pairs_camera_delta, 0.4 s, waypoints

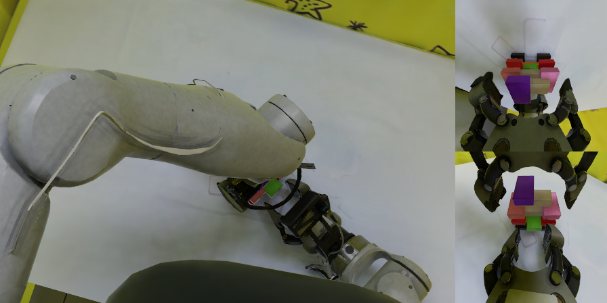R 88 76 994, -67 -57 47, 70 -70 16, 47. L 54 38 983, 0 22 98, 72 -68 15, 120. Camera 1022, 0 -21 -98

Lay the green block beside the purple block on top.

R: position x=+1 y=-6 z=+0 rotation rx=+0.1 ry=-0.1 rz=-0.6 grip=-27 | L: position x=+0 y=+0 z=+1 rotation rx=+0.1 ry=-0.2 rz=-0.4 grip=-40
